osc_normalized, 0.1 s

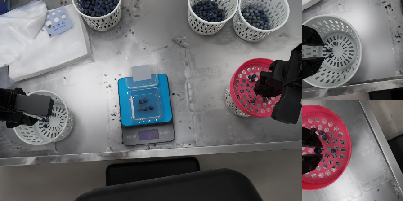R 324 -343 191, 0 0 -100, 42 91 0, 13. L 303 347 171, 0 0 -100, -98 18 0, 22. Camera 158 2 919, 21 -1 -98, -7 -100 0

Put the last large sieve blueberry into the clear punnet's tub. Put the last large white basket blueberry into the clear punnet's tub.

[0.005, 0.047, 0.024, -0.004, -0.003, -0.041, 0.77, 0.000, 0.000, 0.000, 0.000, 0.000, 0.000, 0.57]
